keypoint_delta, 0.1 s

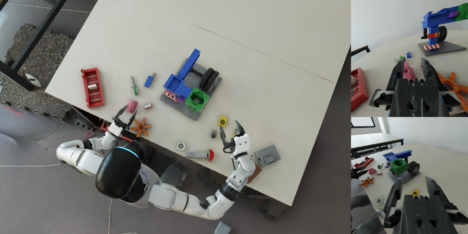R 202 1176 245, -29 20 94, 96 0 30, 57. L -191 1330 346, 57 -10 82, 82 15 -55, 41. Camera 1398, 0 97 23, 100 0 0

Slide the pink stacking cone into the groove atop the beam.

R500500500495500499504500502 L501510488468517533447533517
